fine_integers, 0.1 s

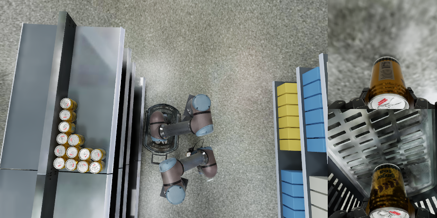R 227 -205 -1053, -10 -63 -77, 99 -16 1, 65. L -136 59 -1091, 43 29 -86, -57 82 0, 65. Camera 155 28 1300, 5 -15 -99, -96 -29 0
22724,-20505,-105275,19818,16743,-7098,6475,-13643,5918,-109138,-7850,24937,2153,6499

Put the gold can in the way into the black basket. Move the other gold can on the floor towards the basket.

22474,-20665,-105380,19832,16741,-7153,2483,-13603,5943,-109135,-7859,24939,2153,2483
